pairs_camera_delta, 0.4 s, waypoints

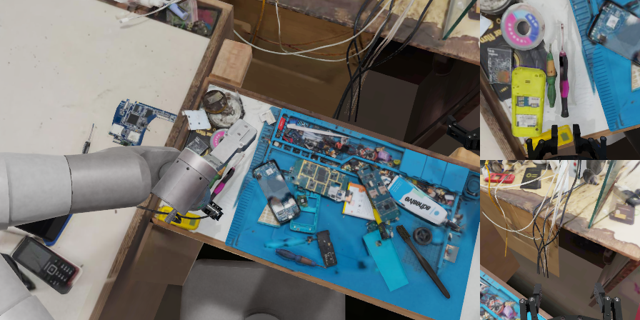R 420 -74 873, -18 -63 76, 97 -22 5, 70. L -73 85 943, 3 20 98, 80 58 -14, 20. Camera 985, 0 -25 -97

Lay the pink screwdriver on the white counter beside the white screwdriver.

L: position x=+3 y=+8 z=+39
